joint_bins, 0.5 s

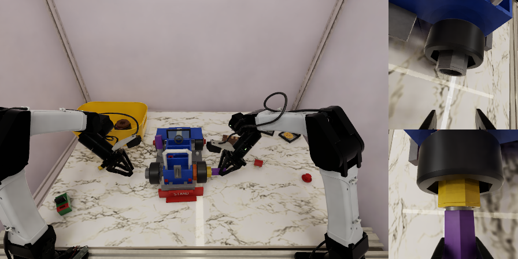R joints 30 122 90 -59 -44 -57, 289 -107 62, -35 60 -72, 92 6 -39, 26. L joints -12 105 69 -62 46 57, 270 228 86, -21 -68 -70, -84 -23 48, 41. Camera -161 -1 647, 76 0 -65, 0 -100 1

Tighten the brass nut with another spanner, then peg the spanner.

128 128 128 128 128 128 0 121 136 129 140 129 140 111
